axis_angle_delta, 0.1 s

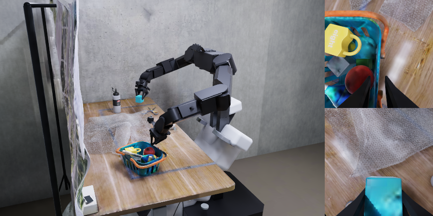R 396 -321 148, 41 40 -82, 70 -71 1, 45. L 515 374 122, 28 -37 -89, -90 -41 -11, 23. Camera 947 1686 824, -32 -88 -34, -94 34 0

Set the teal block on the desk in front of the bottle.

right position: 0.4 -3.0 -0.2; rotation: 0.13 0.02 -0.99 1.8; gripper: 0.0
left position: 0.4 -1.0 -0.6; rotation: -0.33 0.33 -0.88 0.8; gripper: 2.3
